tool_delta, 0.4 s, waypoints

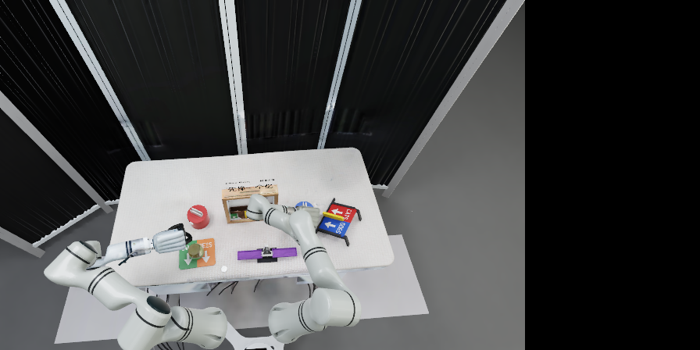R 165 1150 585, -3 59 81, 99 15 -7, 14, tips -14 99 105, -32 114 132, -29 87 77, -41 86 60, -60 81 54. L -324 1069 447, 7 85 52, 99 0 -13, 19, tips 16 96 108, 41 113 136, 36 84 80, 49 85 63, 64 81 53. Camera 1233, -1 83 55, 100 1 0

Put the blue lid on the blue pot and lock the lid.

R497501502500500500506i500500500l500500500 L500501500500500500505t500500499i500499500l500500500
